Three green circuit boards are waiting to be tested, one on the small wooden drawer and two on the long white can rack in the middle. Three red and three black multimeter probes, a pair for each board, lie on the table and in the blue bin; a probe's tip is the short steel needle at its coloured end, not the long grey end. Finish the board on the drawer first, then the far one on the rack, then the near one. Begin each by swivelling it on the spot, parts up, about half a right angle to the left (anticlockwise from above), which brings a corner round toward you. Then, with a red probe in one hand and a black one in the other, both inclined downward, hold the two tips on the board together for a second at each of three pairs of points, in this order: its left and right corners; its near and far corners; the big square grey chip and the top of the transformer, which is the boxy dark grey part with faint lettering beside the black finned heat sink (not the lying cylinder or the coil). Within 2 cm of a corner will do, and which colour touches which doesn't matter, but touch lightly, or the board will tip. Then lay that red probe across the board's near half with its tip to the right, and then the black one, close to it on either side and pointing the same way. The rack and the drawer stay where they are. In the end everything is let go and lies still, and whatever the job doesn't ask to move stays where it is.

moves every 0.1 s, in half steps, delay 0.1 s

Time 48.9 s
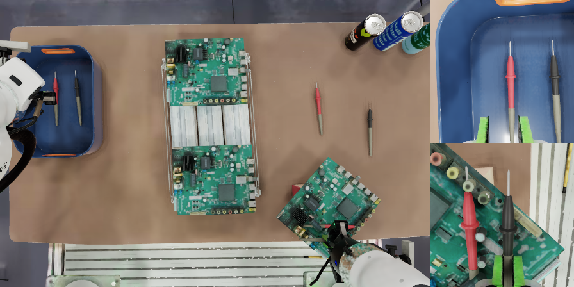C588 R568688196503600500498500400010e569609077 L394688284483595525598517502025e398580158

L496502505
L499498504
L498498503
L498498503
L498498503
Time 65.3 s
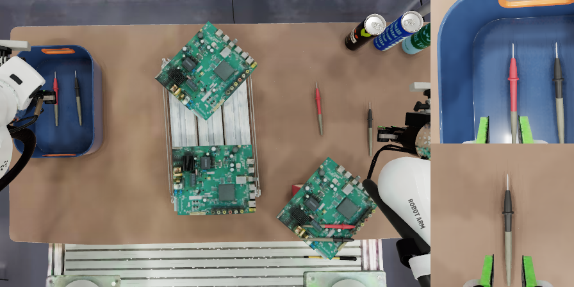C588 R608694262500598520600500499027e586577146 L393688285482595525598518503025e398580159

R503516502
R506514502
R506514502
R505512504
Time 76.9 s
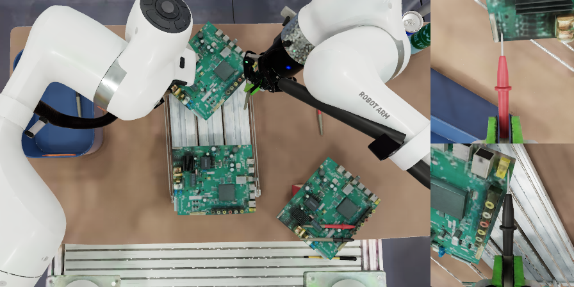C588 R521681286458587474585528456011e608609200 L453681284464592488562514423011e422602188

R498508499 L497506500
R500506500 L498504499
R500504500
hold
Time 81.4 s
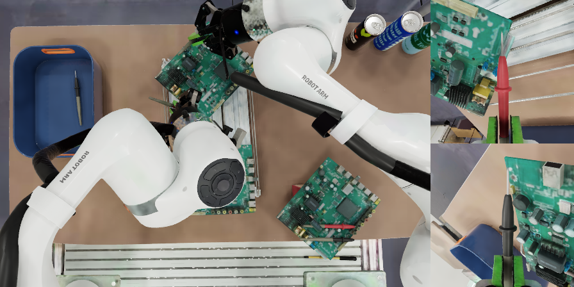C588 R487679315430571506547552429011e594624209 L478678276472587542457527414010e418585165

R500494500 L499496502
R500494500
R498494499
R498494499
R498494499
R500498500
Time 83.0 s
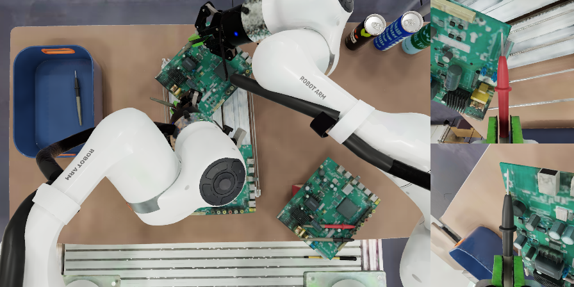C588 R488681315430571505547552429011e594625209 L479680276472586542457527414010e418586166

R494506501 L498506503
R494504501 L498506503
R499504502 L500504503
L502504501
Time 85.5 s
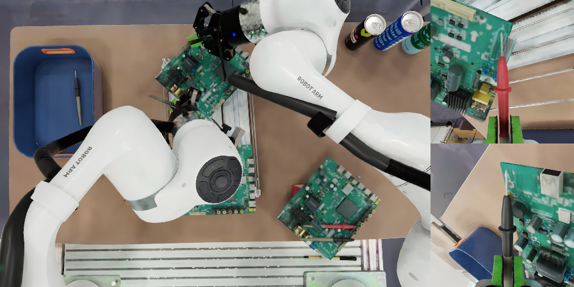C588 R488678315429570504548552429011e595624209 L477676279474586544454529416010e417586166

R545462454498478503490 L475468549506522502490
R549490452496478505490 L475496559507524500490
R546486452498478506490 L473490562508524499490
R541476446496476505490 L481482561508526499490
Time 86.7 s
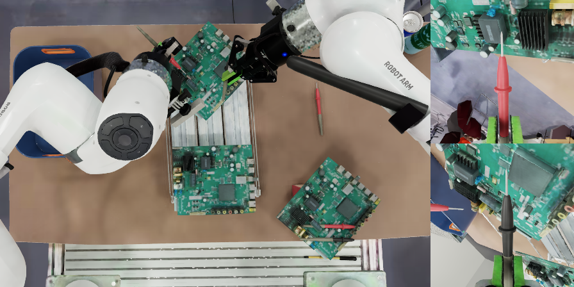C588 R507672289433567469573552455011e610617205 L470671309501580560422539450010e411588173

R503502480499492502490 L513500520501508498490
R499508484500494500490 L515498514501508498490
R499512484499494502490 L507504520501508498490
R500508487502494501490 L505506519501508498490
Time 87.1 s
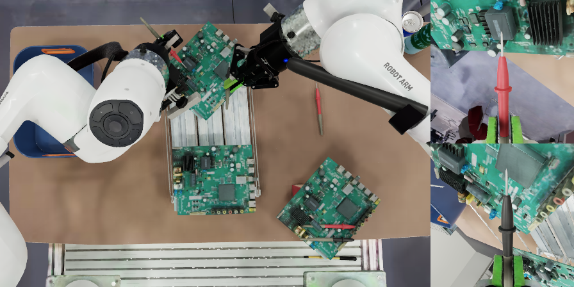C588 R508674285434567466575552458011e611616205 L471673313504579561420539454010e411590177

R500506487 L509500514501506498490
R501506488500494500490 L510498513501506498490
R500504487 L508500516501506498490
R498502489 L508502513502506497490
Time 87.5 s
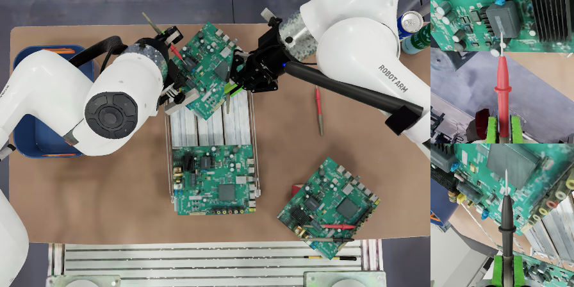C588 R508676283435567464576552460011e611616205 L472674315507579561418540458010e410592179

R499498494 L504498508
R500496497 L503494502
R500494497 L503494500
R498494496 L503494500
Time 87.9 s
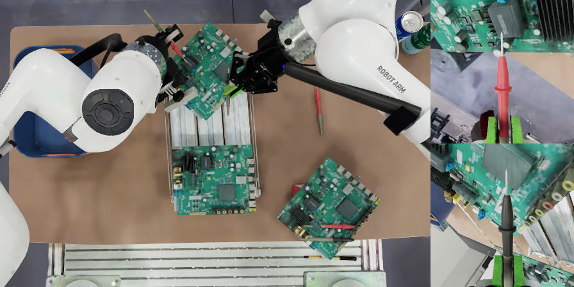C588 R508677283435567464576552460011e611616205 L473674316509578561418541460010e410592181

R498494496 L499496502
R500496497
hold
hold
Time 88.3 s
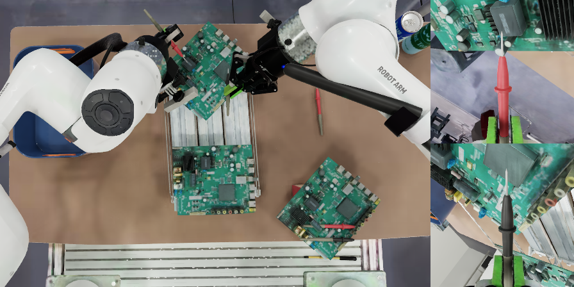C588 R508676283435567464576552461011e611616204 L473673316509578561418541460010e410592181

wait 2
R498506499 L503506500
R497512500 L501510498
R497512500 L501510498
R499510502 L498508499
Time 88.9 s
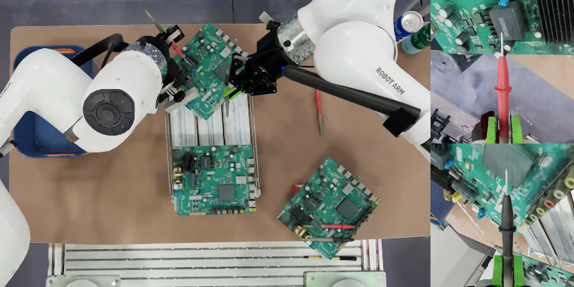C588 R508677282435567464576552461011e611616204 L473675316509579561418541460010e410593181

R499510502 L498506499
R499510502 L499506502
R497508500 L500506503
R494508501 L499506504
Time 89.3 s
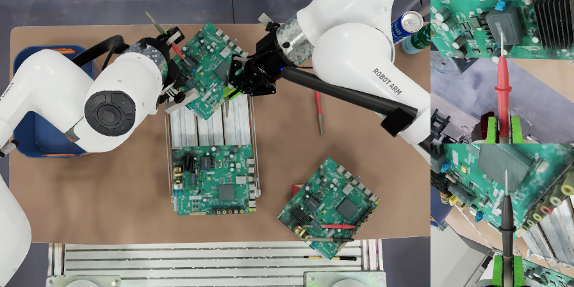C588 R508678282435567464576552461011e611616205 L473676316509579561418541460010e410593181

R493508500 L499504504
R496506499 L499502504
R497506500
R500504500
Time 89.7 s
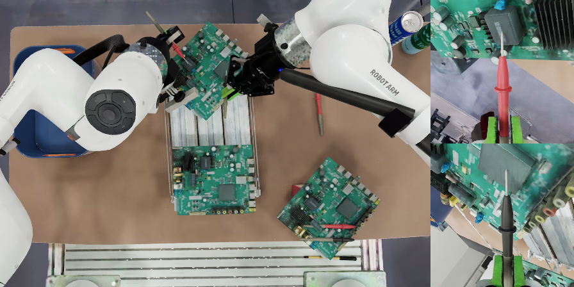C588 R507679282435567464576552461011e611616205 L473677317509578561418541460010e410593182

R500504500
R500504500
R500504500
R500504500
R499504502
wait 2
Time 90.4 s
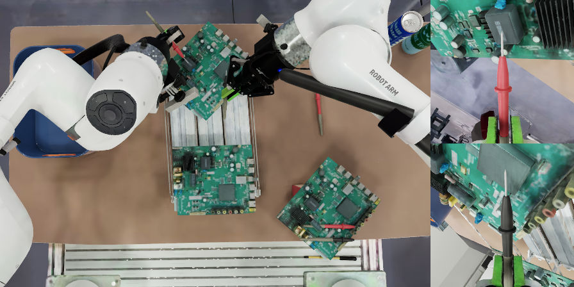C588 R507679282435567464576552461011e611617205 L473677317509578561418541460010e411593182

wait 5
R500502500 L500502500
hold
hold
L502502501
R500502497
hold
hold
R514474498502506497490 L506488492493492502490
R528448499503514492490 L513474482486484502490
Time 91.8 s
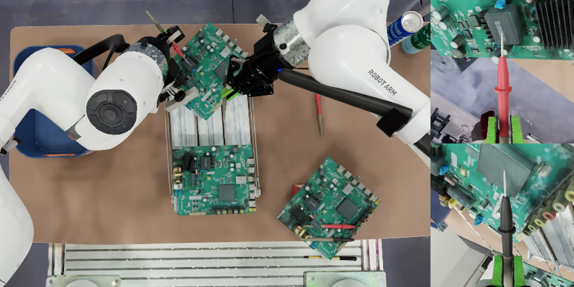C588 R507679283435567465576552460011e612615204 L473677317508579561419541458010e411593182

R526452495502512494490 L515472484489488502490
R536472489502518491490 L516484482487484500490
R546500495502528487490 L511508478480476500490
R566494495506536482490 L526506472476472499490
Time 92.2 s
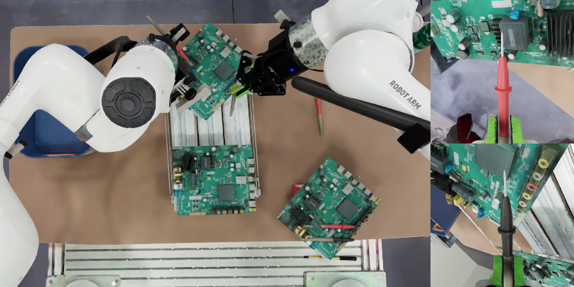C588 R515674284437573476573546449011e615605196 L475676312499586551426534442010e414594181

R565480487505534481490 L532496471478472499490
R548488489502534481490 L521500473478472496490
R545496494501534483490 L522504474478474493490
R538498493500534480490 L525500474479474491490
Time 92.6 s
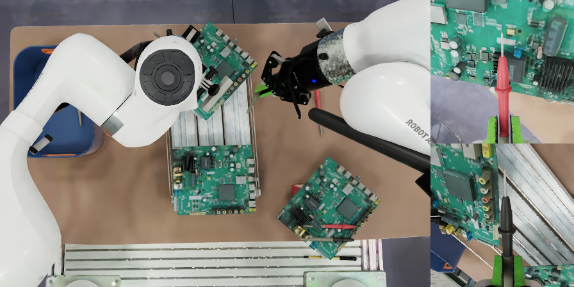C588 R528672284444582493564538433011e614592183 L481677306492593536440525424010e419598184

R533498493500534480490e459454441 L526498472480472493490
R520500493499532479490 L526500472479472491490
R518504496497532480490 L525502474480472490490
R515506496496534479490 L524500475480472487490
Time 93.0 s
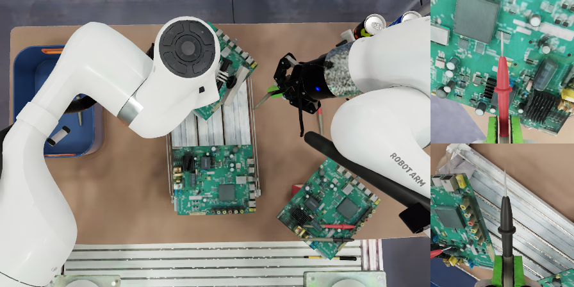C588 R533671283456590504551528418011e608585174 L486678300492597521460516410010e422602188

R518508499497534478490 L525498474482472487490
R518506496495532476490 L526498472484472485490
R515504496493532480490 L525500474484472485490
R520504497490532480490 L523500473485472484490
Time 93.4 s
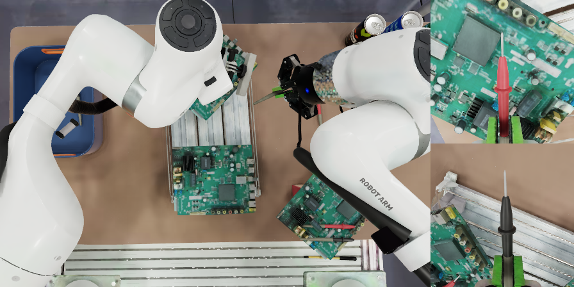C588 R537673283472596509533518407011e604584171 L490679295498600508481508402010e424605190

R520502497489532479490 L524500475485472484490
R515502496489530479490 L519514479488480486490
R511502498491524483490 L512524484493488490490
R513502500492520487490 L510528490496490492490
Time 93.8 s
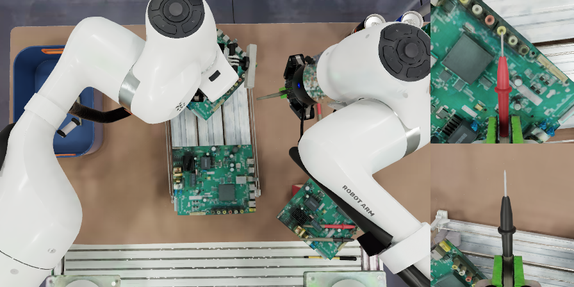C588 R541674283488599506514508401011e602584172 L494683291506600500497500400010e423606191

R507500498495510494490 L508510493499494494490
R502500497495508496490 L502502497
R504500498495510496490 L501504498
R506500499495510494490 L500514497
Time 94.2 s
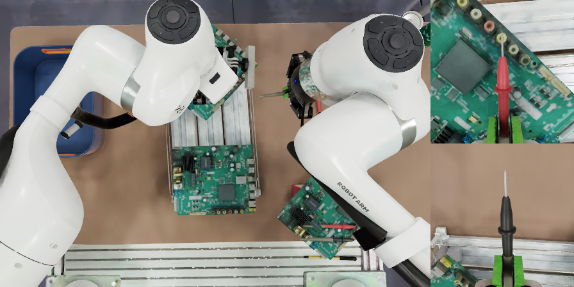C588 R542674283493600504506504400011e601586175 L494686290507600500500500400010e423606191

R502498497495508494490 L503512500
R502498497495508494490 L501508498
R505498496495510496490 L500506500
R502500497495508496490 L500508500
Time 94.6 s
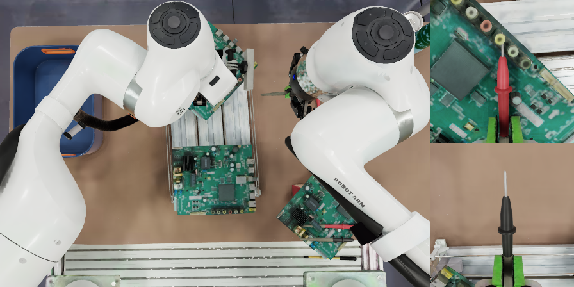C588 R543674283497600501499501400011e600587177 L494689290507600500500500400010e422606192

hold
R497498498
hold
hold
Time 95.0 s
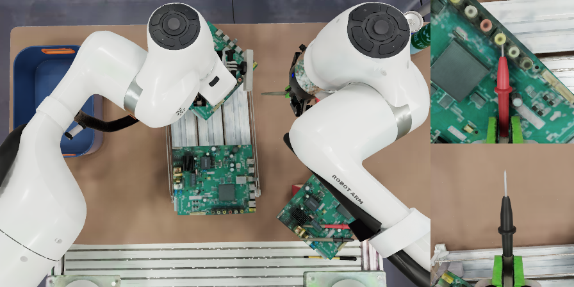C588 R544674283498600500498500400011e600587177 L494690290508600500500500400010e422606192

R498498496
R498498496
hold
hold
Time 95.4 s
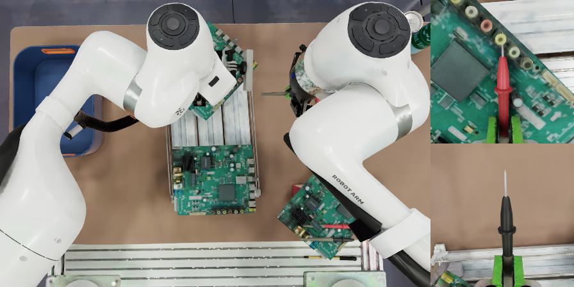C588 R543674282498600500498500400011e600587177 L494690290508600500500500400010e422606192

hold
hold
L500498500500500500514
L500498500500500500509
L500498500500500500509
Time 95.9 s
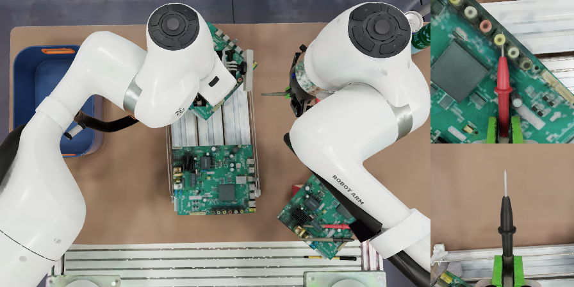C588 R543674282498600500498500400011e600587177 L494690290508600500500500400018e422606192

hold
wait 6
L500470500
L497440500
L494420498499498502500
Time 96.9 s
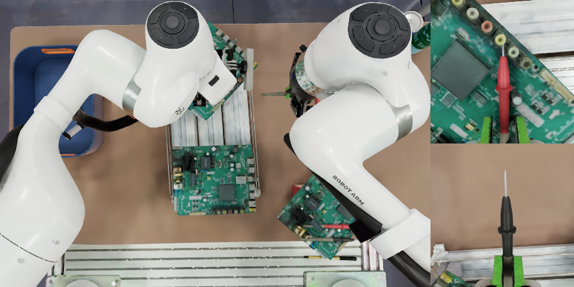C588 R543674282498600500498500400011e600587177 L494684291508600500500500400019e421605191

R483502499 L471446495498484499500
R464504501 L452476497498472496500
R453506502 L431500498498466496500
R455506506 L429502494498462496500
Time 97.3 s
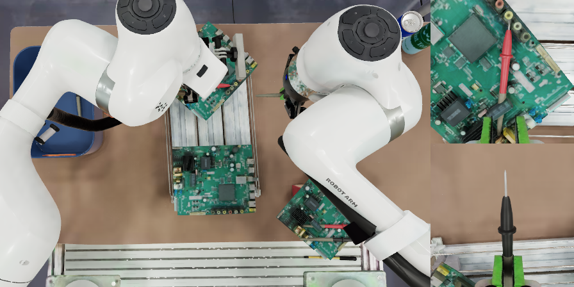C588 R537675282498600500498500400011e599588179 L485676290510600500517498401019e418600187

R461504505 L436506492501462496500
R458504503 L435508493501462496500
R456506502 L430506492501462496500
R459506504 L432504494501464496500
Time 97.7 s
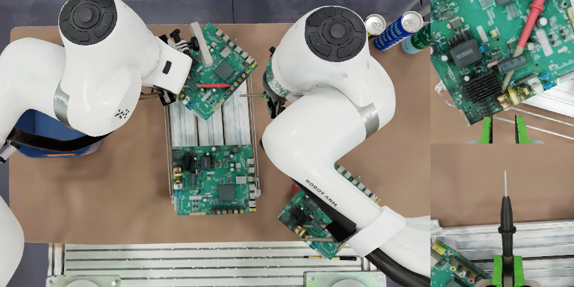C588 R529676282497600500498500400011e597591182 L471677289512599502544497410019e411592180

R459506504 L434504495502464494500
R459504504 L432504494502462494500
R458506503 L431506495501462496500
R458506506 L432506494501462496500
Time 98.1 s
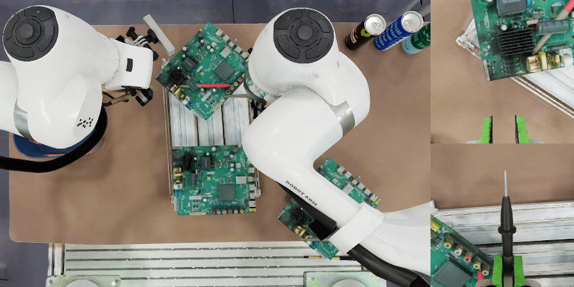C588 R520676282497600500498500400011e593594186 L456677288515599506566495425019e407587173

R458506506 L434504495502462497500
R459506504 L432504494504462495500
R459506504 L432506494504462495505
R459506504 L434506495504464495505
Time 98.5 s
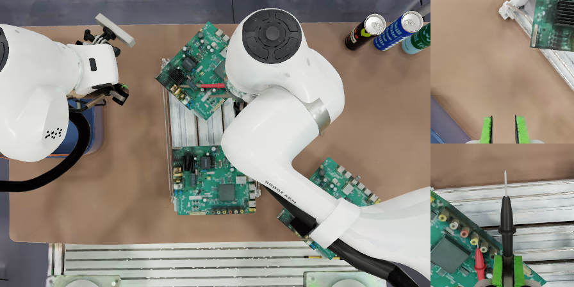C588 R511677282497600500498500400011e589598189 L443678287516598512584493447021e404584167

R458506506 L431506495502464497500
R458506503 L432504494502462497500
R458506503e463522509 L431502495505462496500
R458508503e463522509 L432504494505462496500
